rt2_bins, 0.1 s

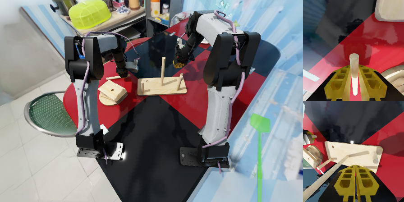R 449 -119 128, 2 36 -93, 14 -93 -35, 0. L 464 208 22, 3 0 -100, -98 -18 -2, 14. Camera -53 -23 552, 52 6 -85, 7 -100 -3

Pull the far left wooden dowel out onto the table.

0 128 128 128 128 128 128 255 128 128 128 128 128 128 255
